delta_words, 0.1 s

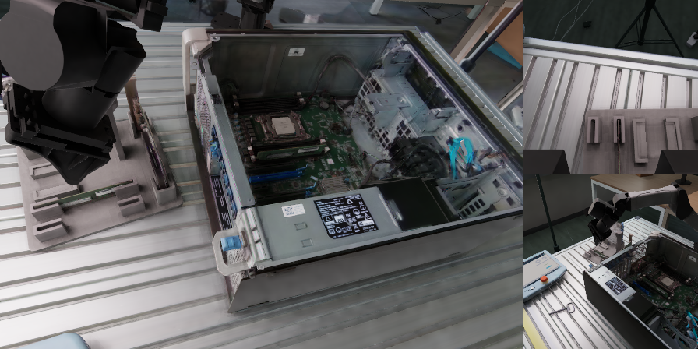R -181 375 245, -55 77 -31, -44 5 90, 22. Camera 476, 15 80 58, 98 -18 0

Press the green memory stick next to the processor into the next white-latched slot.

R left 1 down 26 away 2 tipaway 2 ccw 1 tipright 1 open 1
